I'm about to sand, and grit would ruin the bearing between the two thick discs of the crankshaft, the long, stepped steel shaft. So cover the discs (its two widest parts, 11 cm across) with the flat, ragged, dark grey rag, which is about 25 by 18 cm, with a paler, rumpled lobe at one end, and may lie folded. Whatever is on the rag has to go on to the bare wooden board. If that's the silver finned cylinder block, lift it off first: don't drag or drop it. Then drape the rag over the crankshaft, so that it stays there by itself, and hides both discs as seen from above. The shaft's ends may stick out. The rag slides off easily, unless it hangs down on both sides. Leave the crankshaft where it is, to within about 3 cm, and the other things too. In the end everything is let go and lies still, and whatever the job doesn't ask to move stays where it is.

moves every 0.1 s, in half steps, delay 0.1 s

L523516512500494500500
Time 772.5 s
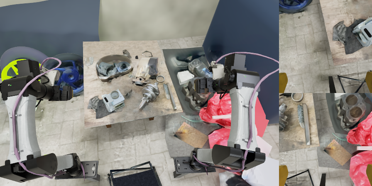C555 R584648359497586551600501503094 L409649351500588548600499500094

L546530526497486499500
L543528524497486499500
L540528527499478498500
L540534534500472500500
L550546541498468501500
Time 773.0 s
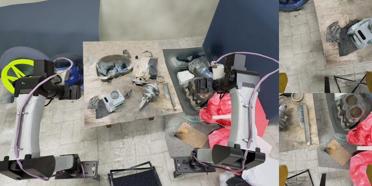C555 R584648359497586551600501503094 L418654355499588547600499504094

L542538535497474499500
L537536537500470500494
L538536536502468499494
L550544539500468500500
L542538533500474500500
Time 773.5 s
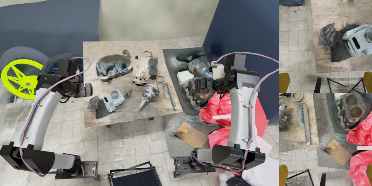C555 R584648359497586551600501503094 L429662361494590544599499515089

L540540534500470500500
L542540533500468500500
L555546537498468501500
L541536531499474503500
L540528536503472501495
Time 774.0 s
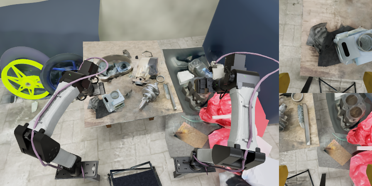C555 R584648359497586551600501503094 L441672368489591539596500527089

L543522537504472501495
L557526541504470501500
L544526533503476501500
L542530529501474502500
L538528528501474502500
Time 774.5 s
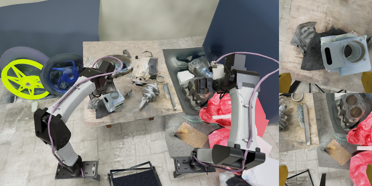C555 R584648359497586551600501503094 L451679374485592537592499539085

L543526531501474502500
L540530521497478505500
L522522510497482505500
L513516507497484505495
L508512504498486507495
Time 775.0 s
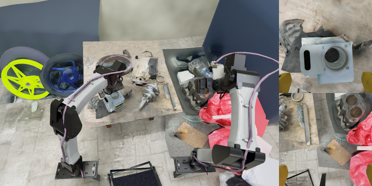C555 R584648359497586551600501503094 L461684380482592536587498549083

L510512505498488507500
L509516503496490508500
L506516500494490508500
L504514499496490508500
L504514499496492508500
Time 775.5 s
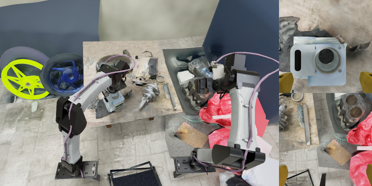C555 R584648359497586551600501503094 L464686383481592535584497554080

L505514496496492508500
L502510499496494508500
L497508497496496508500
L492506494497496509500
L491506492497498509500
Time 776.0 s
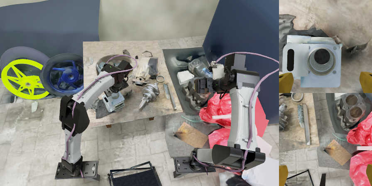C555 R584648359497586551600501503094 L466687384481592535583496556080

L491506492497498509500
L491506492495498510500
L493506492496498508500
L496504495497498505500
L496502495
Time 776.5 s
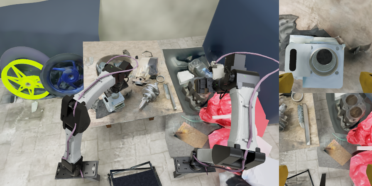C555 R584648359497586551600501503094 L466688384478592533582499557080

L497500497
hold
hold
hold
L497520505500500500495
L493540511500500500495
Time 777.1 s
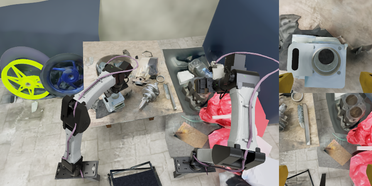C555 R584648359497586551600501503094 L465688383477592533582500558079

L491558511500500500494
L491564513
L496554516
L499544517
L499534517
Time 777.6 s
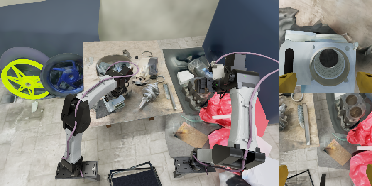C555 R584648359497586551600501503094 L465698382475592531582502558072

L496528514
L495522510499502498460
L492516509500502500460
L492512507498502501460
L494512508499502498460
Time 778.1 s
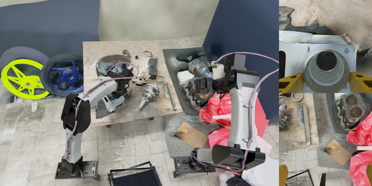C555 R584648359497586551600501503094 L465701383476592532582501557052

L494512508499502498460
L494512506499502498460
L494488506
L494466506
L494444506
L496422508
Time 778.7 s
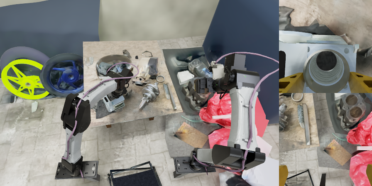C555 R584648359497586551600501503094 L465700384477592531582501557052

L496424508
L497428503508502500490
L495432506511500501490
L494434508513500500490
L496432514516500499490
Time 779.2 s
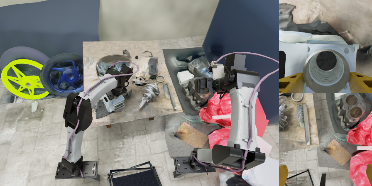C555 R584648359497586551600501503094 L465700383477594526582505557052

L498432515518500499490
L496436516518500499490
L495444512516500499490
L494454506513500500490
L492462502511500501490
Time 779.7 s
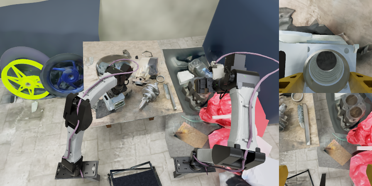C555 R584648359497586551600501503094 L465696384478593528582503557052

L495470504509500501490
L497482505506500500490
L499496504
L503506503
L503508503
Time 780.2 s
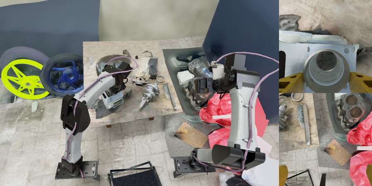C555 R584648359497586551600501503094 L464691384476592531582502557052

L503508503
L503508503
L503508503
L503508501
L502508499
L502508499
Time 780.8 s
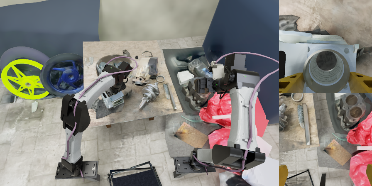C555 R584648359497586551600501503094 L464691384477592532582501557052

L501508497
L501508497
L474506512498502501490
L448506527498506501490
L449506524
L435504528498506501490
L434498529499508498490
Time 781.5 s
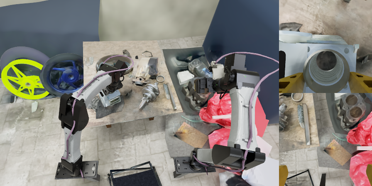C555 R584648359497586551600501503094 L458692388476592532583502556052

L440494531501512497490
L438490536503514495490
L433484540503514495490
L440482537504514492490
L442484541504514492490
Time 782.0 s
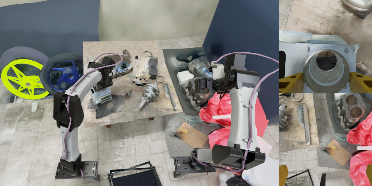C555 R584648359497586551600501503094 L443694394476592530584505553052

L444484549506516492490
L457484549508516491490
L461490564508516491490
L464500574508516493490
L478510572508514491490
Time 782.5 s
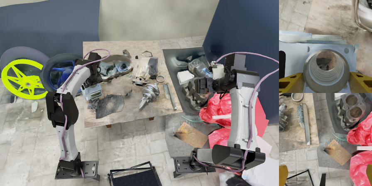C555 R585648359497586551600501503094 L429691400477592531587505549052

L485532561504512492490
L494542550501512491490
L502540546503510491490
L507536544507508489490
L511528541512506490490
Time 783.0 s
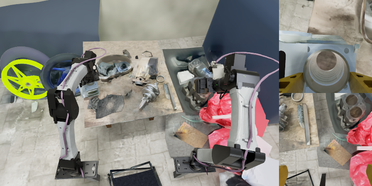C555 R585648359497586551600501503094 L423697406479593529589506545052

L511524536512504490490
L512526532510504491490
L510530524506502492490
L508534520506502492490
L508538520506502492490
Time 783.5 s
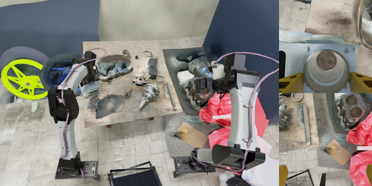C555 R585648359497586551600501503094 L424698408480592532590505544052

L508538520506502492490
L509526522506502492490
L509522522506502492490
L509520522506502492490
L508520520506502492490
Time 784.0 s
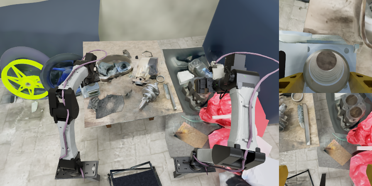C555 R585648359497586551600501503094 L424701408480592532590505544052

L508520520506502492490
L508520520506502492490
L510520518504500492490
L509518514502500493490
L509514508
L506512505
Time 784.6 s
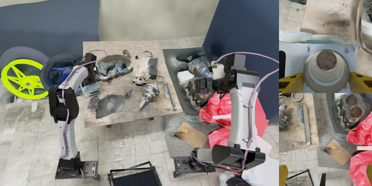C555 R585648359497586551600501503094 L424702410482592535590502543052

L504510501
L504510501
L504510501
L504510501
L504510501
L504510501
L504510499
L504510499
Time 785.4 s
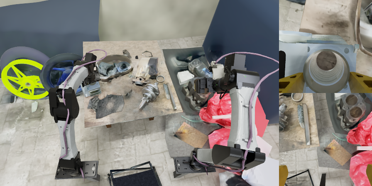C555 R585648359497586551600501503094 L424702411482592535590501543052

L504508499
L504508499
L503508497
L503508497
L501508497
L501508497
L501508497
L501508497
L501510497
L501514497
L501514497498500501522
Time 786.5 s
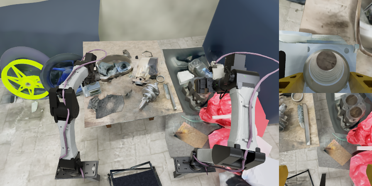C555 R585648359497586551600501503094 L424702411482592535590501544052

L501512497498500501522
L499512498498500501520
L494508481492500502500
L493504471490500503500
L495502470490500503500
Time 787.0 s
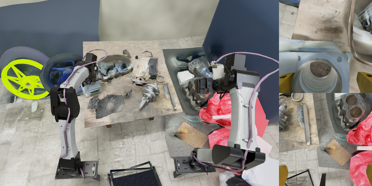C555 R585648359497586551600501503094 L425704415484591539590497543073

L495502470490500503500
L494502473489500504500
L494502475490500503500
L495502476490500503500
L496502480492500502500
